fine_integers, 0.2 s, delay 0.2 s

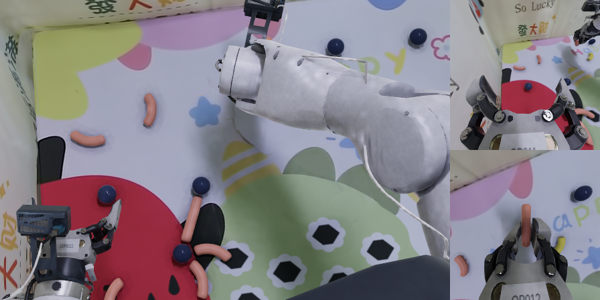R 616 -103 66, 55 -21 -81, -35 -94 0, 18. L 356 248 183, 95 -14 -26, -15 -99 -2, 126. Camera 116 50 1042, 31 -5 -95, -15 -99 0
61580,-10311,6578,28336,-5139,9276,1772,35553,24767,18266,24312,-1990,18564,12620

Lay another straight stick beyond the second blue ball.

61214,-9841,7427,28403,-5092,9267,384,35553,24767,18266,24312,-1990,18564,12620
